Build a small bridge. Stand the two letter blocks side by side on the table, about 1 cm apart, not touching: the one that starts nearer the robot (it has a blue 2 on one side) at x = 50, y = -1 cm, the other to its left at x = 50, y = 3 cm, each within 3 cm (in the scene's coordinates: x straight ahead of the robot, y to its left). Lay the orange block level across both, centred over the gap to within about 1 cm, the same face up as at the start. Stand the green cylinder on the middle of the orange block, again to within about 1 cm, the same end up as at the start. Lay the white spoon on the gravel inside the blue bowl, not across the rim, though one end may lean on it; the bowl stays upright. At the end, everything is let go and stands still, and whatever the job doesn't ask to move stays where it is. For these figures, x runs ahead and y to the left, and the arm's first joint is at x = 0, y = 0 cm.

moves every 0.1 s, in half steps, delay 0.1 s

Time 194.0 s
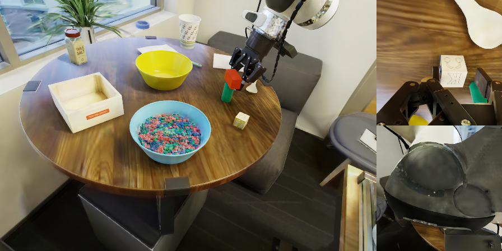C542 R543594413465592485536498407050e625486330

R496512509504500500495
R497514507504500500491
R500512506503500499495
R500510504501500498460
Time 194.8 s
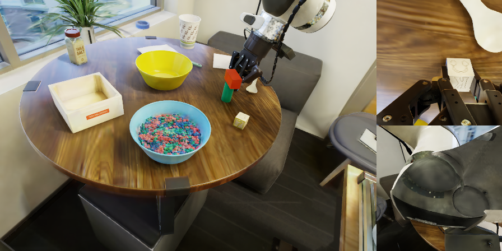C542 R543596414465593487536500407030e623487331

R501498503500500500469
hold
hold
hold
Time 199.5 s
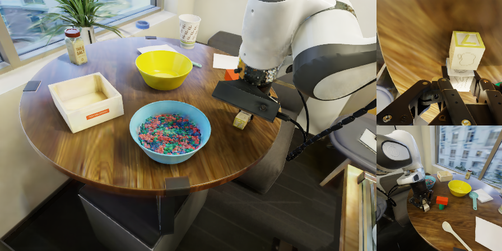C542 R549596379519593532415500552030e635481318

hold
hold
hold
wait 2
R500500500500498500517
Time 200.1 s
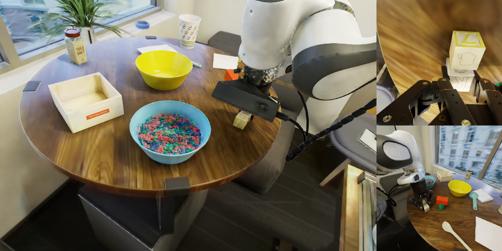C542 R549596379520593531415500553030e635481318

R500500500500498500517
R500500500500498500517
R500500500500498500511
R500482500
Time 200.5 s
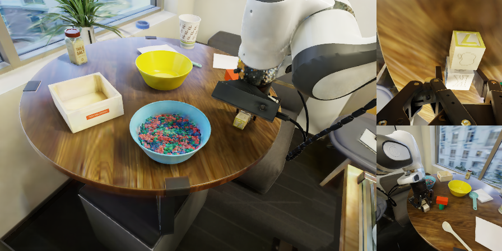C542 R549596379520593531415500553046e635481318

R500464500
R500446500
R501432496
R501420487493488502500
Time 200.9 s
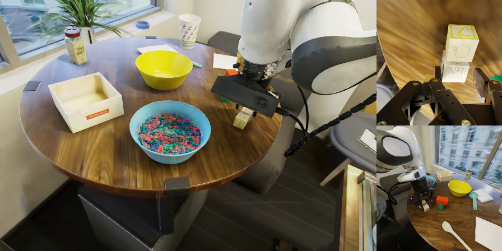C542 R548592380520592532415500553047e636481318

R498416476487478501500
R490398470474458505500
R484382468466442506500
R475384510459428508507
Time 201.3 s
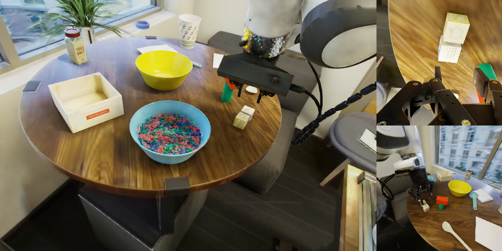C542 R546580379516594529409502542047e640480315

R466394549456422509507
R461432590456422509508
R456468616456424509500
R457508597466442506500
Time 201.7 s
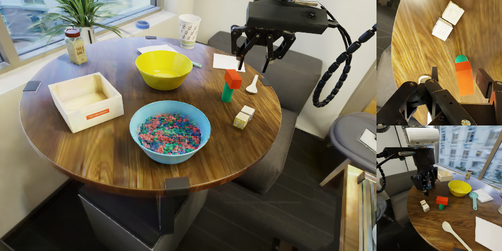C542 R543564387504599513400503505055e642480317

R460534572475458503500
R465532536485474501500
R473518509491484501500
R482500497492492503500
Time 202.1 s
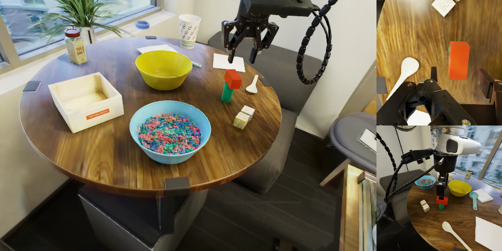C542 R540568399502600503401502485056e634482325

R488490491494494504500
R491490490494496504500
R493492491495496502500
R497496492
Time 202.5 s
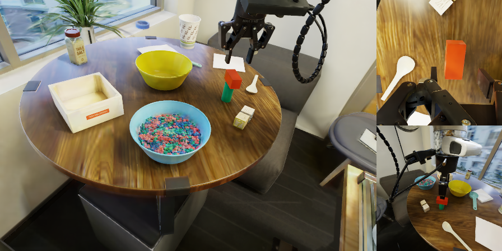C542 R538568399501600501402501483056e632483326

R498498495
hold
hold
hold
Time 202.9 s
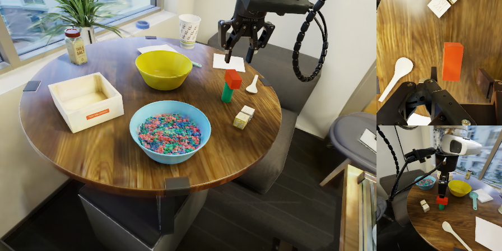C542 R538567398501600500402501482056e632483326

hold
hold
hold
hold
hold
